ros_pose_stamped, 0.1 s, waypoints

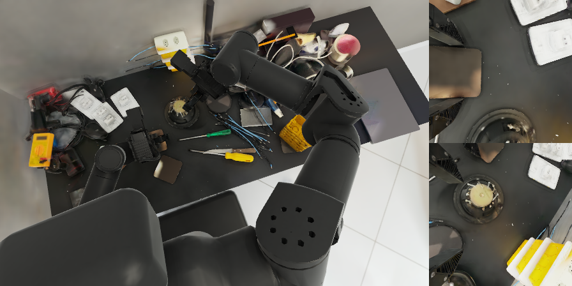R 493 -196 110, 30 23 -93, 61 -79 0, 108. L 407 17 -2, 34 0 -94, 2 -100 0, 95. Camera 105 -143 887, 24 -8 -97, -31 -95 0
right_pose: {position: {x: 0.4934, y: -0.1958, z: 0.1098}, orientation: {x: -0.929, y: -0.318, z: -0.182, w: 0.062}}
right_gripper: {position: 0.1080}
left_pose: {position: {x: 0.4073, y: 0.0167, z: -0.0020}, orientation: {x: 0.985, y: 0.008, z: 0.174, w: 0.001}}
left_gripper: {position: 0.0945}

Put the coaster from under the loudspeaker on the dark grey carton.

right_pose: {position: {x: 0.4938, y: -0.1957, z: 0.1102}, orientation: {x: -0.928, y: -0.322, z: -0.179, w: 0.062}}
left_pose: {position: {x: 0.4048, y: 0.0154, z: 0.0000}, orientation: {x: 0.985, y: 0.003, z: 0.175, w: 0.000}}
left_gripper: {position: 0.0841}
